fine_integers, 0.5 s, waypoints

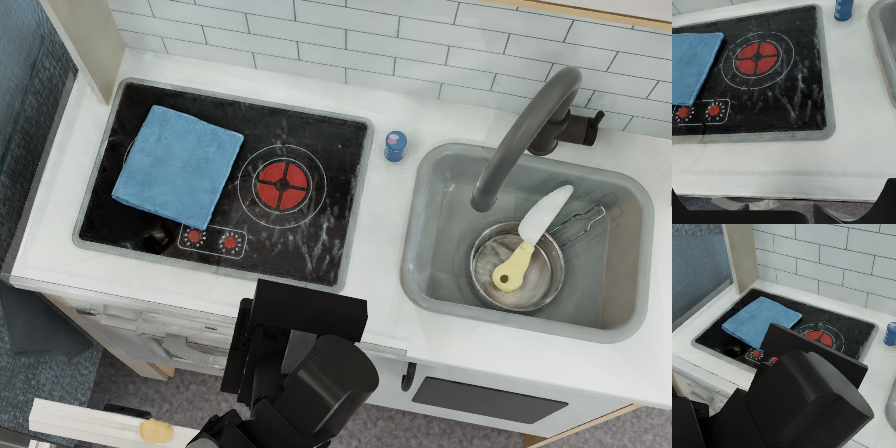R 240 -66 54, 73 14 -67, 3 -98 -18, 55. Camera 92 -148 905, 32 6 -95, 18 -98 0
23976,-6580,5356,-27131,732,-11859,5497

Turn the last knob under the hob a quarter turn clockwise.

22306,-8562,11273,-29562,214,-10418,5976
